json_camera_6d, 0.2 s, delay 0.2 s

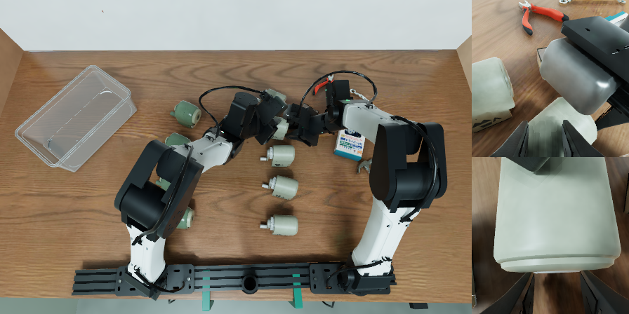R 172 -80 851, -63 12 77, 25 -91 34, 33. L 117 -113 792, 70 -29 65, 59 75 -31, 25. Camera 795, -1 -35 -94
{"right": {"position": [0.172, -0.080, 0.851], "rotation": [-0.739, -0.404, -0.539, 0.245, -0.907, 0.344], "gripper": 0.033}, "left": {"position": [0.117, -0.113, 0.792], "rotation": [0.399, -0.598, -0.695, 0.589, 0.748, -0.305], "gripper": 0.025}}

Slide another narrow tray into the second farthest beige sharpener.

{"right": {"position": [0.160, -0.080, 0.850], "rotation": [-0.732, -0.400, -0.552, 0.232, -0.908, 0.349], "gripper": 0.032}, "left": {"position": [0.110, -0.094, 0.814], "rotation": [0.432, -0.631, -0.644, 0.593, 0.737, -0.325], "gripper": 0.025}}
